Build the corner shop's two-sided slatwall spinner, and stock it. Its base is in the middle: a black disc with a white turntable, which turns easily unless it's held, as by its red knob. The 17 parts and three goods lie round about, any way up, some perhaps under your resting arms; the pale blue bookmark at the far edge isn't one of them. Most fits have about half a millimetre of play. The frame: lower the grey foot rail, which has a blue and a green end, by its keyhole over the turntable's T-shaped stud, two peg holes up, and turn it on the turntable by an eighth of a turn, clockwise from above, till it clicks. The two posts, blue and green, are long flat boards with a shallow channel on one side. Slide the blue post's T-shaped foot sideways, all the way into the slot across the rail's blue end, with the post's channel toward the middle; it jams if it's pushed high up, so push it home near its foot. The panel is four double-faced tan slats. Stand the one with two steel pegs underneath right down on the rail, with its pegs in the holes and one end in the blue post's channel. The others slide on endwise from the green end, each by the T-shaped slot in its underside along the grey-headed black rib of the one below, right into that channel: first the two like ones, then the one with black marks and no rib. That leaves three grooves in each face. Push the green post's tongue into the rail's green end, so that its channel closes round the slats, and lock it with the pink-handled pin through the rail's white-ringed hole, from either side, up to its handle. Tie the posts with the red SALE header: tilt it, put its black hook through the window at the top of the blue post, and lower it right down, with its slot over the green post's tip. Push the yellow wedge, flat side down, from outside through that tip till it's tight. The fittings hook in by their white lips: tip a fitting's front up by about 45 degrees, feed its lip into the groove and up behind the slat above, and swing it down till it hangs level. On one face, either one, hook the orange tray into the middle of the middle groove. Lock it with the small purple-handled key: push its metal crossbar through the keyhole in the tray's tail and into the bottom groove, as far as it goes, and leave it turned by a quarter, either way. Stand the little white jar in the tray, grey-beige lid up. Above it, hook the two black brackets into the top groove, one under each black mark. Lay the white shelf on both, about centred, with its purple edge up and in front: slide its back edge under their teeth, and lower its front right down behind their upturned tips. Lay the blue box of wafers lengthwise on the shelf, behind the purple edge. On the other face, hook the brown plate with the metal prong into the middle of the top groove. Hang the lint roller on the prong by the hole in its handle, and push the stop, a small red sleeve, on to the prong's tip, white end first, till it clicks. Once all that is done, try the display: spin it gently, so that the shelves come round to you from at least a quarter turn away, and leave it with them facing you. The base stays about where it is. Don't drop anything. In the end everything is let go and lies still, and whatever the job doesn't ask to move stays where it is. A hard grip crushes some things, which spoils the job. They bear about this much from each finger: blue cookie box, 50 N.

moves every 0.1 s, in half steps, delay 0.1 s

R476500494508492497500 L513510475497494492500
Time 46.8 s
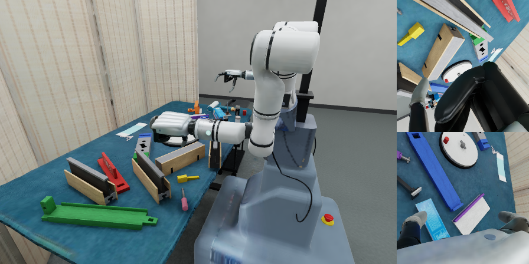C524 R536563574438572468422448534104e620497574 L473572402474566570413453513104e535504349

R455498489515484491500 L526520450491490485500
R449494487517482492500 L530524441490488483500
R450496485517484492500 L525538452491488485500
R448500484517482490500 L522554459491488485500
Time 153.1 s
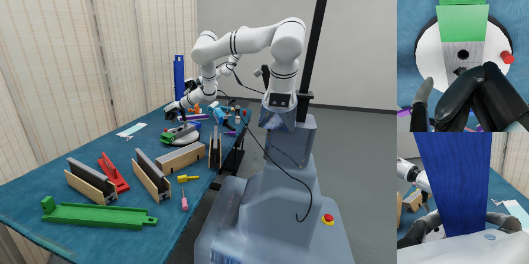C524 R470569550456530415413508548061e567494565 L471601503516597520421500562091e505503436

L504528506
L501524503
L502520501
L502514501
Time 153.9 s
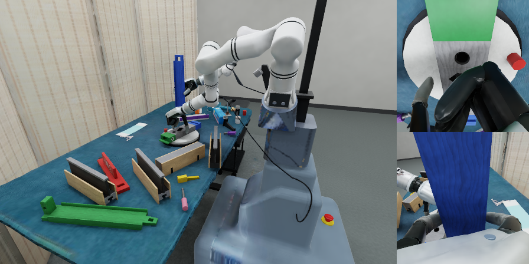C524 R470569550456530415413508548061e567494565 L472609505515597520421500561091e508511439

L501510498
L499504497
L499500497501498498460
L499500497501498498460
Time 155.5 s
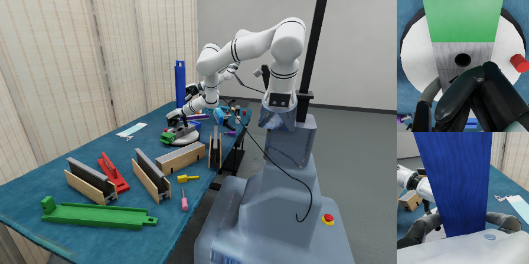C524 R472576544453530417415509552061e565498563 L473610505516597520421500561064e508512439

R513518484
R517522481501502498490
R512518488
R509510489
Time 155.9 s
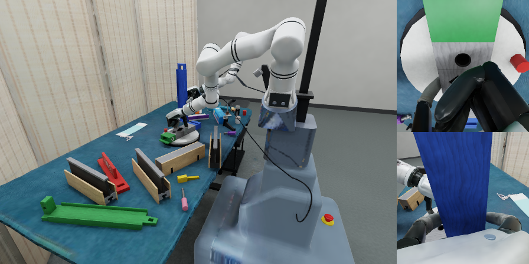C524 R475580541452530418415509553061e564501563 L473610505516597520421500561064e508512439

R510508491
R511508494
R511510494
R511510494
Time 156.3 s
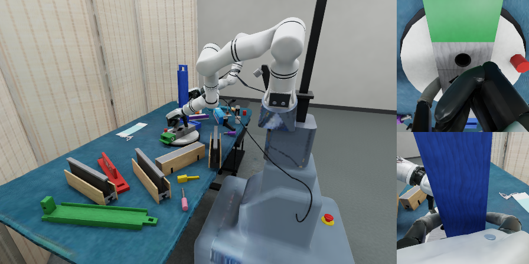C524 R477581539452530418415508553061e564502563 L473610505516597520421500561064e508512439

R509508493
R505504498
hold
hold
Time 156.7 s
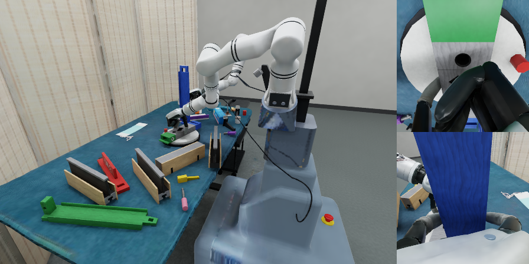C524 R478582538452530418415509553061e564503563 L473610505516597520421500561064e508512439

hold
R503502503
R503502503
hold
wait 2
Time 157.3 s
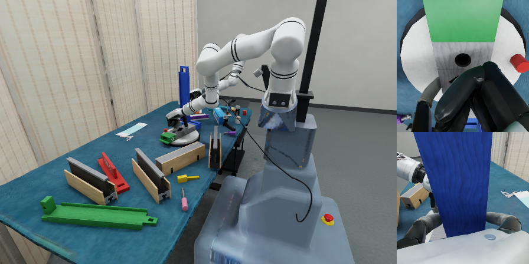C524 R478583538452530418416509553061e564503563 L473610505516597520421500561064e508512439

hold
R501500503502502501490
hold
R506502496
R510502491
R507500494
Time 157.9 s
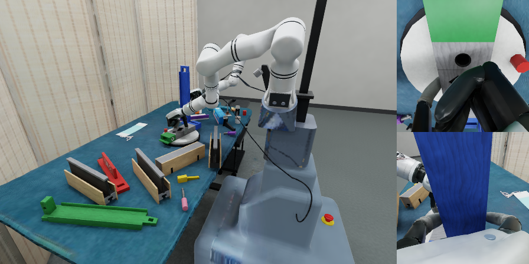C524 R479583538451530418416508553061e564503563 L473610505516597520421500561064e508512439

R506500496
R509500495
R508500497
R503498499
